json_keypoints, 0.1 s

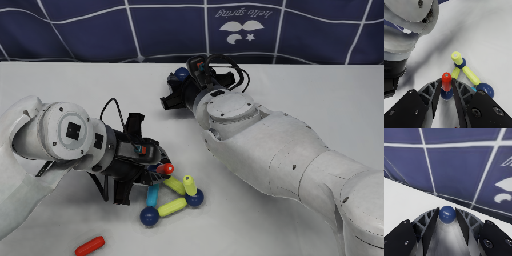R 658 30 22, 78 37 -50, 43 -90 0, 34. L 435 61 60, 13 -57 -81, -96 14 -25, 18. Camera 104 6 815, 48 1 -88, 1 -100 0
{"right": {"points": [564.4, -14.5, 82.1, 646.2, 54.9, 21.8, 669.6, 5.9, 21.7]}, "left": {"points": [419.7, 129.5, 156.6, 417.1, 63.2, 54.8, 453.5, 58.1, 64.3]}}

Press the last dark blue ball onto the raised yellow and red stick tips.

{"right": {"points": [557.1, -18.5, 110.5, 639.3, 47.5, 49.7, 658.1, 11.8, 49.8]}, "left": {"points": [419.7, 129.7, 156.7, 424.0, 62.5, 56.7, 446.9, 59.2, 62.7]}}
